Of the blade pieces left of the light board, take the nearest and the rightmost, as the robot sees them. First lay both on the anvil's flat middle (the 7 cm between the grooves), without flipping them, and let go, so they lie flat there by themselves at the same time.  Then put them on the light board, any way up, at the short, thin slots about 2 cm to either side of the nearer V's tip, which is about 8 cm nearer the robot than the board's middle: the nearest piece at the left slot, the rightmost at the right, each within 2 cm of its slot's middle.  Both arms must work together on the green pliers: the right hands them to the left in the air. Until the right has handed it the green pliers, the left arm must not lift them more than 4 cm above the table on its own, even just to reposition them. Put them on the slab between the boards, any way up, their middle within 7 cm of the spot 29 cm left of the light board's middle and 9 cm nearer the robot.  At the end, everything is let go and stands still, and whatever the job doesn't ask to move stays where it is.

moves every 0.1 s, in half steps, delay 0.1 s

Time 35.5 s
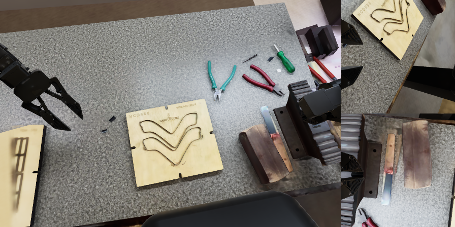C571 R594656298500600500463500593009e644579230 L434656293552571452432500427039e395590249

R385512455500468500500
R385520453500470502500
R386530451498472502500
R390534452496474499500
R388538450496472501500
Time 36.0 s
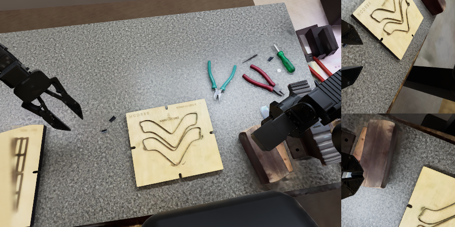C571 R567660289501600501441499581009e639587246 L434656293552571452432500427039e395590249

R386538451498472502500e435574588
R388538450498474500500e421574590
R385540445496474501500
R390540448496472501500
R391538454496474499500
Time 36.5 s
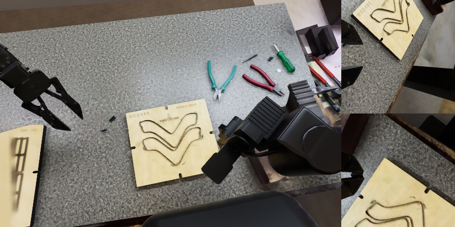C571 R538669278500600501424499565009e620602268 L434656293552571452432500427039e395590249

R397538457498476500500e385518572
R400538462500476500500e386506562
R431542476502482498500
R452550483500488500500
R479552489
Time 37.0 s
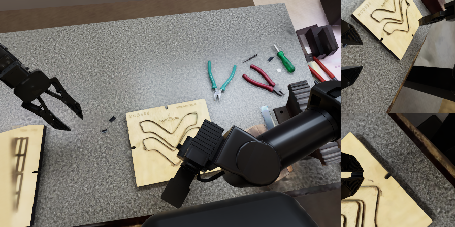C571 R515678270499600501414499550009e596608282 L434656293552571452432500427039e395590249

R495548491e485504504
R501534494e489496507
R502518500
R500512500
R500510498
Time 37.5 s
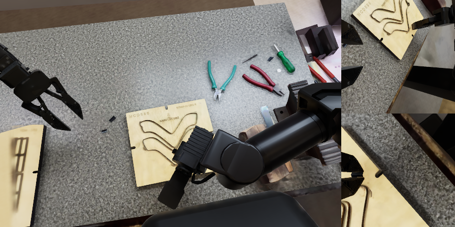C571 R514687269500600500413500549009e593610283 L434656293552571452432500427039e395590249

R500508498500500500510
R500504498500500500510
R500502498500500500508
hold
R498502498
